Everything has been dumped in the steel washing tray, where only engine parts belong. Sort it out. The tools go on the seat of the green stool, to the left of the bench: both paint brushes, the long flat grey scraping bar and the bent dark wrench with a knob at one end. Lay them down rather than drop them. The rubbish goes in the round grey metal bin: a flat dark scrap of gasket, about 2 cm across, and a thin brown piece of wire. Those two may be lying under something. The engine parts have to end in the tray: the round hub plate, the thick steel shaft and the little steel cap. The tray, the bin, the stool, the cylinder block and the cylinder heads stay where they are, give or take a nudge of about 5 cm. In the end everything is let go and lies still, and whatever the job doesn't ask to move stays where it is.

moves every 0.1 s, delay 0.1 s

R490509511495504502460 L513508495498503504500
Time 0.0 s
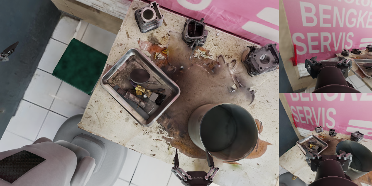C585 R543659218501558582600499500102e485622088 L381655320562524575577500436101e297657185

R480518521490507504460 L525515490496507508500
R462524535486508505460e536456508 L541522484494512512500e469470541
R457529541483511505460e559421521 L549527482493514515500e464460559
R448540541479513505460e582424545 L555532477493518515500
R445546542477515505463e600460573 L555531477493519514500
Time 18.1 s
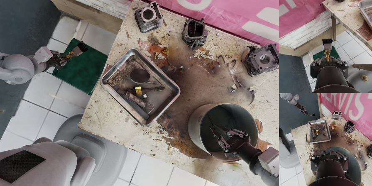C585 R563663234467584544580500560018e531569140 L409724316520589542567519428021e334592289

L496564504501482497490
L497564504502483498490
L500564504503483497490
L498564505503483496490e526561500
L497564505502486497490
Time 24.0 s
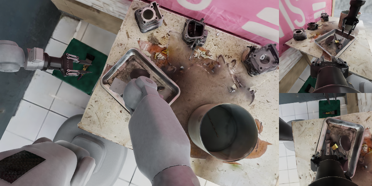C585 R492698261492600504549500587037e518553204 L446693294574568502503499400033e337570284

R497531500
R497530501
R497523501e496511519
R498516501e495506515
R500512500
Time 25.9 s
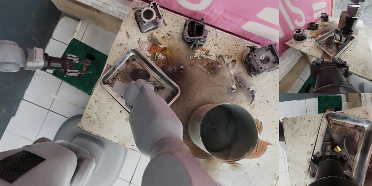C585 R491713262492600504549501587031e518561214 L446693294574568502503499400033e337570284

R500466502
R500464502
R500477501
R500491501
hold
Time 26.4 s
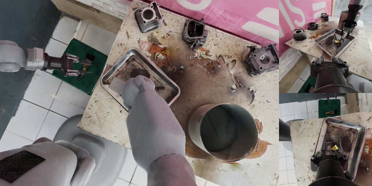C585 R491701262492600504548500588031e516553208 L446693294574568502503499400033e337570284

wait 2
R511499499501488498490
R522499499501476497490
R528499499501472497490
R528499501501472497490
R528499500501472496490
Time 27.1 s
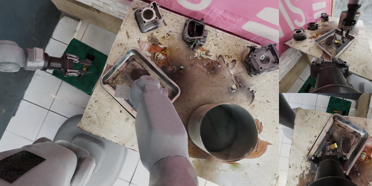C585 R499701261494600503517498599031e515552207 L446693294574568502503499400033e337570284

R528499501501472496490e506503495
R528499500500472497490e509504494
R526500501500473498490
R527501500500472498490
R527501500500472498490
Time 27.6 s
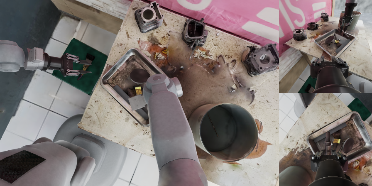C585 R513700261498600501464498593031e517553206 L446693294574568502503499400033e337570284

R525503500500472498490
R521505501500472498490e512510495
R517517500500482498490e515517500
R512527501500492500490
R505528500499497501490
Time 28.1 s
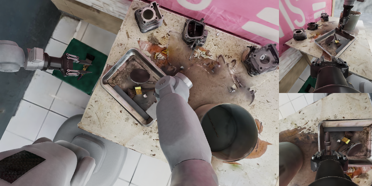C585 R524705260501600501429500570031e521557205 L446693294574568502503499400033e337570284

R502524501
R499518503
R499514501
R499507502
R499503502
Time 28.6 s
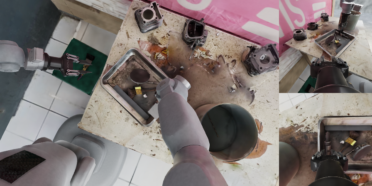C585 R525715260501600500428500569031e524564209 L446693294574568502503499400033e337570284

R499500503
R499500502
hold
hold
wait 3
R500500500501500500514 L500500500500500500472
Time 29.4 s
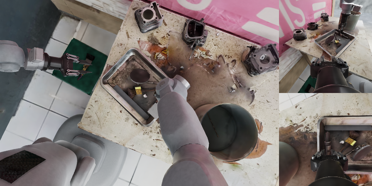C585 R524715260501600500428500569031e524565210 L446693294574568502503499400033e337570284

R500500500501500500514 L500500500500500500472
R500500499500500500512 L500500500500500500481
R500501498499500500505
hold
hold
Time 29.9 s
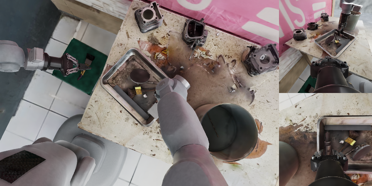C585 R524715261501600501427500569043e523564209 L446693294574568502503499400002e337570284

hold
R500483499
R500465499
R506454498503506501500
R512454494504512502500
R519464488505521505500e512488448
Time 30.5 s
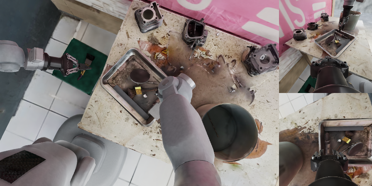C585 R525702259500600502431499573044e523557201 L446693294574568502503499400002e337570284

R521472488507526507500e517497444
R523478484506528508500
R523477485506528509500
R525477486505528509500
R527477485505528510500
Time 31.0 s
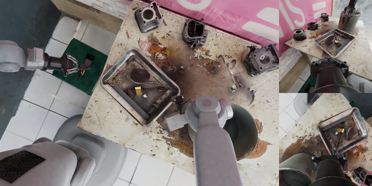C585 R535689252489599514473484595044e528555177 L446693294574568502503499400002e337570284

R526476486504528510500e506509453
R527478485503528511500e505512456
R525477487504527512500 L512501489503506506500
R528477486503527512500 L524503479506513512500
R528477485502527513500 L537501470508520514500
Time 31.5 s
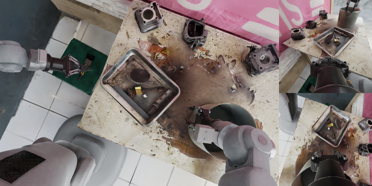C585 R546678245479594526525479595044e530558157 L448694291569572499497502400002e343568284

R528477486501527514500 L538503468508522516500
R528477485501526515500 L540502467507523515500e562489497
R528478485500525515500 L541502468506524514500e557498497
R527479485499524515500 L540504468504525514500
R526480486499523514500e502510486 L542503468503525513500
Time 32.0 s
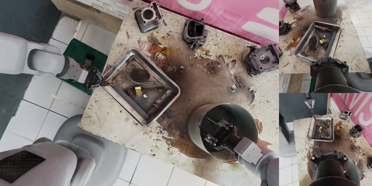C585 R559665236468586540572495569044e529561147 L468697272540590483451505413002e375563283

R517488492500513508500e501507491 L537502476502522510500e544519500
R507496498501504502500 L532502480500519508500e531527506
L520500491499508504500
L510498499
L500499503
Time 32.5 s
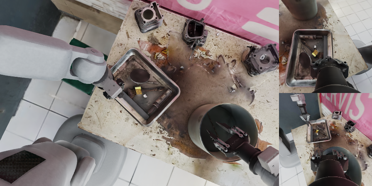C585 R563663234467584543580501560044e529563145 L480698263523594476430499428002e394568282

hold
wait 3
L503515497
L507530493
L508538488e508542516
L509535491e502546518
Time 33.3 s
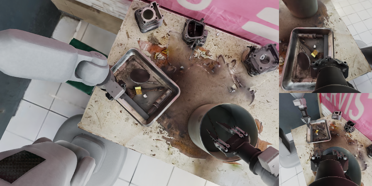C585 R563663234467584543580500560044e529563145 L481705261523594477431499428002e396573284

L509523493
L507514496
L506510497e496522508
L504510496e493525509
L504505497
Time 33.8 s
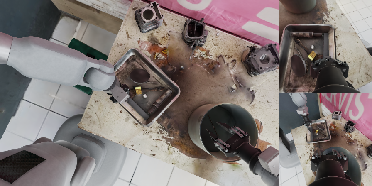C585 R563663234467584543580500560044e529563145 L484715259523594477431499428002e397588289

L503503500
L502502503
L503502504e496512504
L504503505e496514505
L504502505
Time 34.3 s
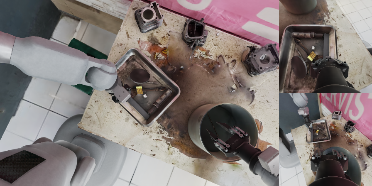C585 R563663234467584543580500560044e529563145 L486715259523594476431499428001e395592290

L503501504
L501500502
L500494500
L500487500e493498502
L501489499e493500502
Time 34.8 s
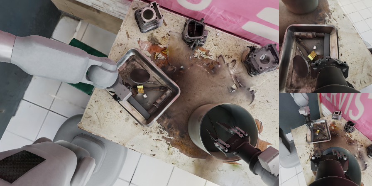C585 R563663234467584543580500560044e529563145 L486714261523594476431499428001e395593291

L501496498
L499501497
hold
hold
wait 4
L504499499500502500533
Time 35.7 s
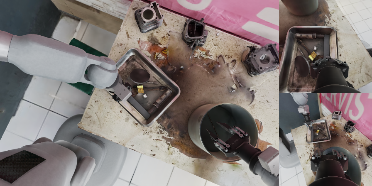C585 R563663234467584543580500560044e529563145 L487712261523594476431499428001e393593291

L507498497500503500533
L509499496500502500524
L508501497500500500507
L506506497
L505510496
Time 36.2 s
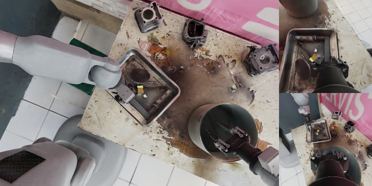C585 R563663234467584543580500560044e529563145 L490713259523594476429499429033e396595291

L504511496e502514501
L503511497e501515502
L502506498
L501502501
L499502500
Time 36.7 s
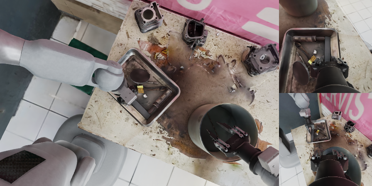C585 R563663234467584543580500560044e529563145 L491716258523594476429499429033e397599291

L499502500
L499502501
L499502501
L499502500
L499502500
L499502500
L499502500
L499502500
L499502500
L499502500
L499502500501500500467
L499502500501500500467
L498502500500500500474
L498502500500500500474
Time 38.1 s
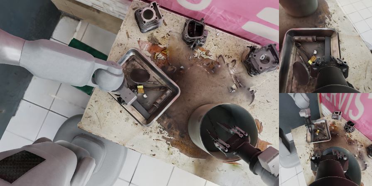C585 R563663234467584543580500560044e529563145 L491716258524594476429500429027e397599291

L498502500500500500474
L497490501
L496479501
L494464503
L490457504
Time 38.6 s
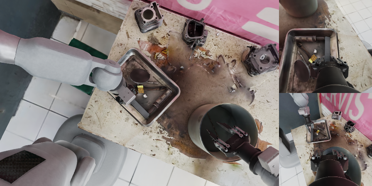C585 R563663234467584543580500560044e529563145 L490711259523594476430499429027e395595291

L488458505
L489463503
L494478500
L499491500e499490497
L500498498e503494497
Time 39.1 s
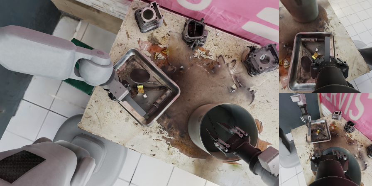C585 R563663234467584543580500560044e529563145 L485696261523594476430500429027e387585291

L501498500
L501497499
L501497499
L501498499
hold
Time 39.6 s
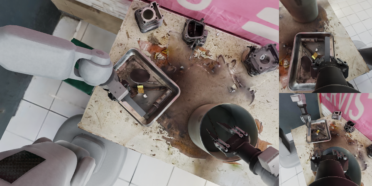C585 R563663234467584543580500560044e529563145 L485696261523594476430500429027e386582291

hold
L489491509500493502490
L477483519501486504490
L464476533502478505490e464470497
L455475535501474506490e464455488
L448482541502472506490
